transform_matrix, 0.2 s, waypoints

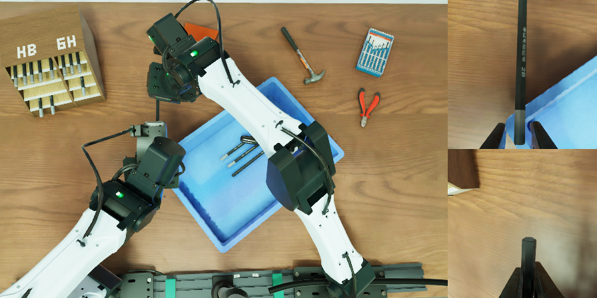R 418 136 122, 11 49 -87, 1 -87 -49, 7. L 269 137 125, 63 1 -78, 0 -100 -1, 18. Camera 30 30 885, 32 -4 -95, -3 -100 3
right matrix: 0.993 0.009 0.115 0.418 -0.048 -0.872 0.487 0.136 0.105 -0.490 -0.866 0.122; gripper: 0.007
left matrix: 0.778 0.003 0.629 0.269 -0.007 -1.000 0.013 0.137 0.629 -0.014 -0.778 0.125; gripper: 0.018

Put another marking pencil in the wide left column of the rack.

right matrix: 0.993 0.010 0.116 0.418 -0.048 -0.873 0.486 0.135 0.106 -0.488 -0.866 0.122; gripper: 0.000
left matrix: 0.772 0.005 0.635 0.269 -0.002 -1.000 0.010 0.137 0.635 -0.009 -0.772 0.125; gripper: 0.000
